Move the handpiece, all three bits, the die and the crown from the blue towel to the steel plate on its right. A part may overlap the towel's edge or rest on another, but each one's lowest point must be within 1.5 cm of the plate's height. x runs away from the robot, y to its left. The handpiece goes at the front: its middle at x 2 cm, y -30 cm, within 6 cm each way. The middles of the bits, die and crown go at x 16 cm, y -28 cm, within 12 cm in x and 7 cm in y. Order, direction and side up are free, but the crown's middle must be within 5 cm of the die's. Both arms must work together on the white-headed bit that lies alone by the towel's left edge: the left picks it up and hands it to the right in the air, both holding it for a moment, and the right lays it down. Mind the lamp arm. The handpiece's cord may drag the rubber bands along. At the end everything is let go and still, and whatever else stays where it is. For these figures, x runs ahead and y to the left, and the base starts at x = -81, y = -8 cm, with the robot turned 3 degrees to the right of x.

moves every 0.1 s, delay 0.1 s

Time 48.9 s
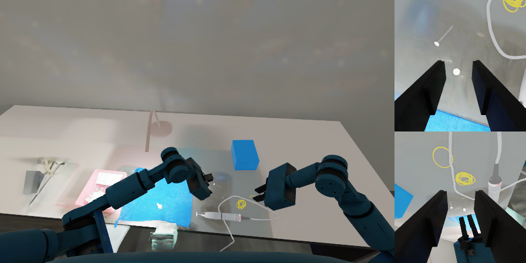C543 R555666336456588520461501408029e623642269 L511681350543589513527501404029e420630296 E500543

Le504502497
hold
hold
hold
L498501499500501501500e500500500
L492502498501504502500e497500501
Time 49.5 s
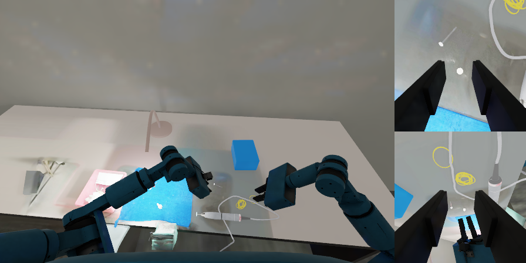C543 R555666336456588520461501408029e623642269 L510681351543590513527501404029e420630296 E500543

L483504496501509504500e491501501
L475505494501513505500e488501502
L470505492501516505500e484501502
L465505490501519506500e481501503
L461503489501522506500e479500503
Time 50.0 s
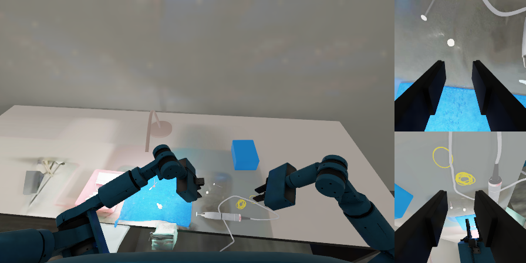C543 R555666336456588520461501408029e623642269 L499684346537593505503504400029e414631296 E500543

L459502488500523505500e478500503
L458501488500524505500e477499502
L459499487500524504500e477499502
L461497487500523503500e478499501
L463497488499521502500e479499501
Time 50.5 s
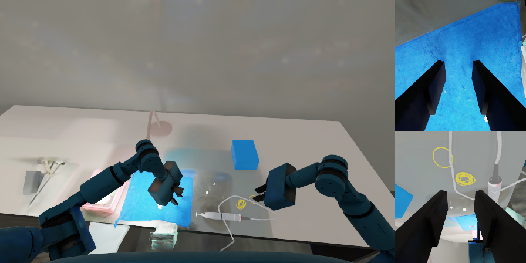C543 R555666336456588520461501408029e623642269 L477684338527596490456503410029e403630297 E500543

L468496490499519501500e482498501
L473496492500516501500e485498501
L480497494499511500500e489499500
L489498496499506500500e494499500
L497499499e498499500
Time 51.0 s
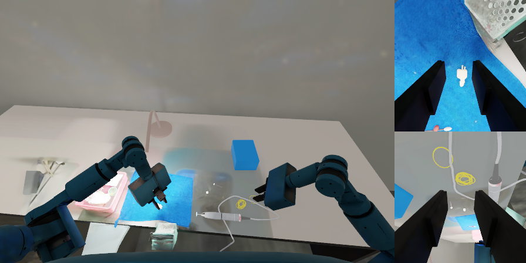C543 R555666336456588520461501408029e623642269 L462682333521596481432501427029e395630298 E500543

hold
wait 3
L499506500e499502498
L499518500e499505494
L498521500e499505494
L498510499e499503497
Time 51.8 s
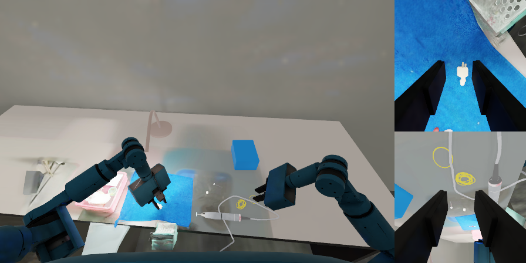C543 R555666336456588520461501408029e623642269 L462686334521596482431502428029e394630297 E500543

hold
hold
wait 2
L500502499500500500495
L500504498500499500495
L500503499500499500495
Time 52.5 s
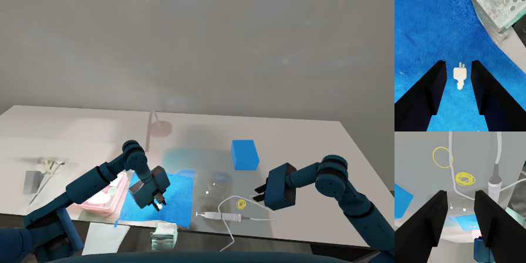C543 R555666336456588520461501408029e623642269 L461688334521596481431501428026e394631296 E500543

hold
L500500500500500500494
L500500500500500500494
L500500500500500500494
L500500500500500500494
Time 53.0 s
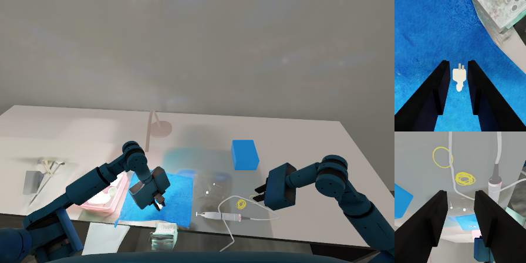C543 R555666336456588520461501408029e623642269 L461688334521596482431501427018e394631296 E500543

L500500500500500500494
L500500500500500500495
L500500500500500500495
L500500500500500500495
L500500500500500500495
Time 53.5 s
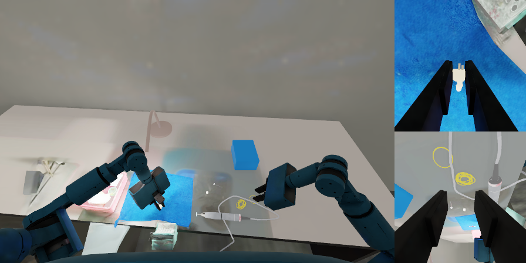C543 R555666336456588520461501408029e623642269 L461688334521596482431501427013e394631296 E500543

L500494500500500500507
L500488500
L500486500
L500486500
L501488501
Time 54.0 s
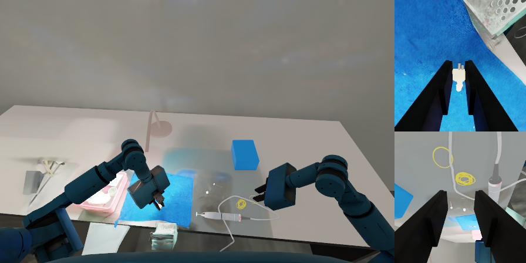C543 R555666336456588520461501408029e623642269 L461685332521596481431501428013e394631297 E500543

L501494501
L500499500
hold
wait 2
L504500501500499500500e502500500
L514502503500494499500e508502499
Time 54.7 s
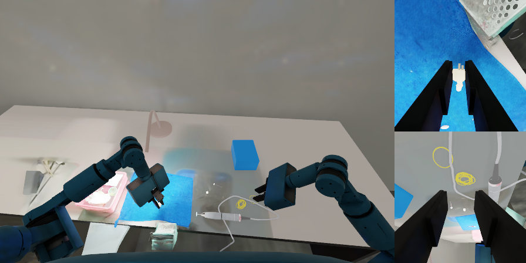C543 R555666336456588520461501408029e623642269 L461682333521596481431501427013e395630297 E500543

L526504505501488498500e515504497
L536504507501484498500e522505496
L545504507499480497500e528504496
L551502508499478496500e531504495
L553500508499478495500e533504493
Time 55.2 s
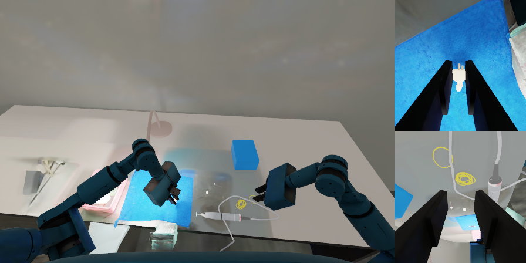C543 R555666336456588520461501408029e623642269 L479683338530595490457504410013e404631296 E500543

L554499507498478494500e533503492
L552497505498479494500e531501492
L547495504498481494500e528500493
L539494503498484495500e524500493
L529495502498488496500e519499495
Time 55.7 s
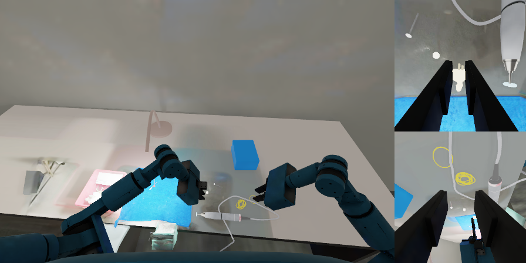C543 R555666336456588520461501408029e623642269 L506682342542591501497503400013e420632293 E500543

L518497501499494497500e511499497
L506499500e504499499
hold
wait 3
L500505500
L500510500
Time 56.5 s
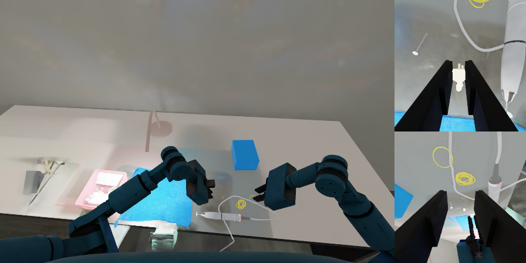C543 R555666336456588520461501408029e623642269 L513681343545589504506501400013e424632291 E500543

L500511499
L500509499e492497507
L500508500e490496508
L498507501
L499504500
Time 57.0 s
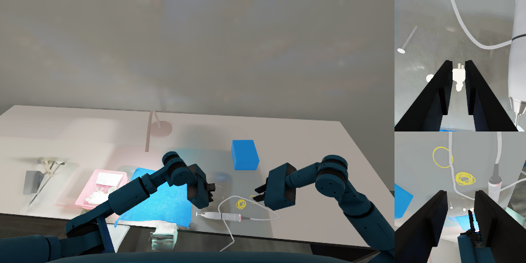C543 R555666336456588520461501408029e623642269 L513686342545589503506501400013e422633292 E500543

L500502500
L500501500500500500514
L500500500500500500510
hold
hold
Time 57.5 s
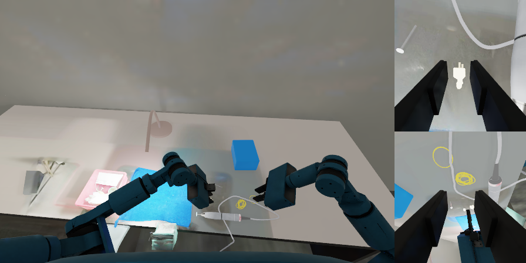C543 R555666336456588520461501408029e623642269 L513687342545589503506501400024e422632292 E500543

hold
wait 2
L500494500
L500488500
L500489500
L500489501500500500495e497494508
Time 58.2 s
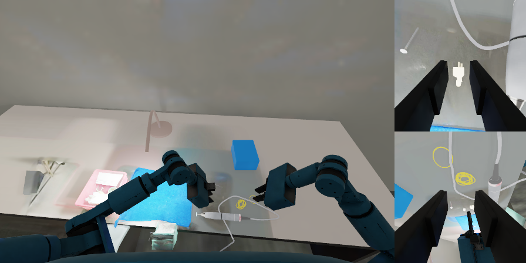C543 R555666336456588520461501408029e623642269 L513684342545589503506501400024e422632292 E500543

L500488500500500500495e497494509
L499493501500500500494
L500498500500500500494
hold
hold
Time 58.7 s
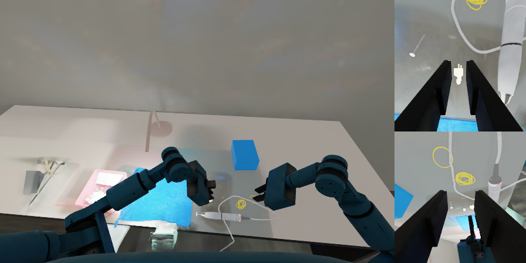C543 R555666336456588520461501408029e623642269 L513680341545589503506501400016e421631294 E500543

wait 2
L499500502500498500500e501500499
L495501508500493501500e501503496
L489501515500486501500e501506492
L483501521501480501500e500510488
L476502524501474501500e500513484
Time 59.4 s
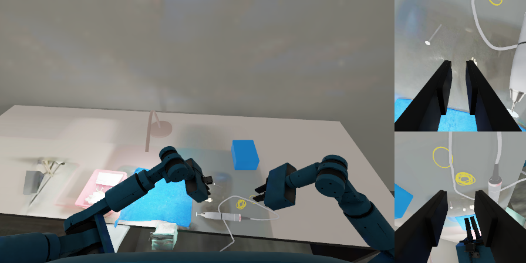C543 R555666336456588520461501408029e623642269 L509680348542590511522502402015e421632292 E500543

L469502527501470500500e500514481
L461502528501467499500e500515478
L453502527501463498500e501515477
L448502524501462498500e501515476
L443502519502462498500e501513476
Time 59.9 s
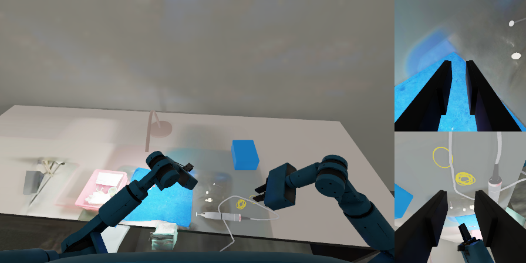C543 R555666336456588520461501408029e623642269 L487681364527589536577503436015e421640282 E500543

L441502514503463498500e501513476
L442502508503466498500e501511477
L447501504503470498500e501509480
L454500501503476499500e500507483
L465500499503482500500e500505487
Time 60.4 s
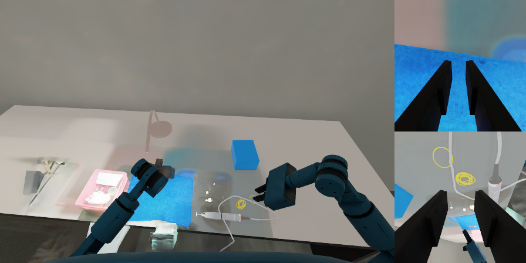C543 R555666336456588520461501408029e623642269 L456681370501586552600501496015e422646271 E500543

L481500498502489500500e500503492
L494500498500497499500e500501497
hold
hold
hold
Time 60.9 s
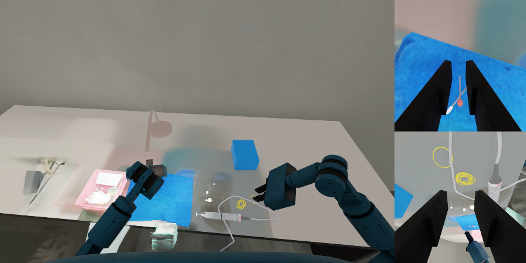C543 R555666336456588520461501408029e623642269 L448680370495585553600500510015e422647267 E500543

hold
L501507499e499501497
L501521497500499500500e498504491
L501524496e497504490
L500512497e498502495
L499502499
hold
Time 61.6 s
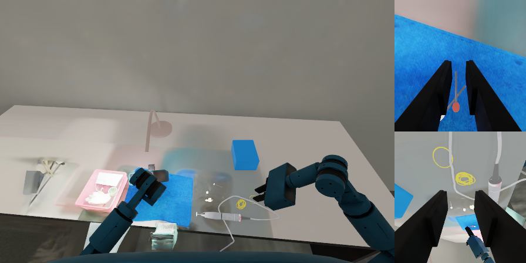C543 R555666336456588520461501408029e623642269 L450687369495585553599499510015e421648265 E500543

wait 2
L498501501500500500495
L497501502500500500495
Le481500510
Le477500512
L499500501501501501495
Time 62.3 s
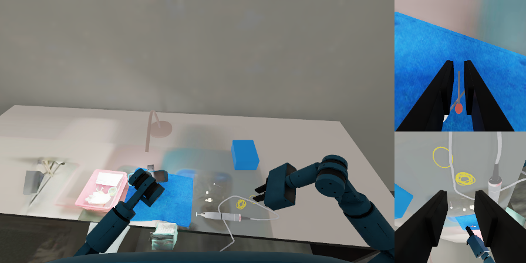C543 R555666336456588520461501408029e623642269 L449688369495585553599499511011e418648266 E500543

L498500500501500501495
L500500499500500500495
hold
hold
hold
